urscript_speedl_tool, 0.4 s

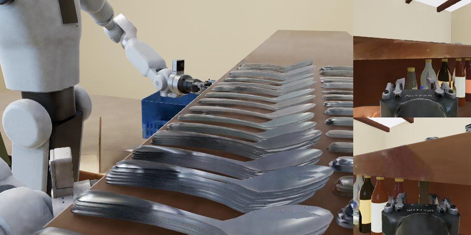R 63 258 496, 95 -7 31, 31 1 -95, 51. L 153 264 1117, 65 -7 -76, -76 0 -65, 51. Camera 494, 0 31 95, 100 0 0

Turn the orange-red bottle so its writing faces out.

speedl(in_tool([-0.005, -0.066, 0.052, -0.16, 0.00, -0.01]), a=5) # right
rq_move(126) # right
speedl(in_tool([0.000, 0.000, 0.000, 0.00, 0.00, 0.00]), a=5) # left
rq_move(125) # left
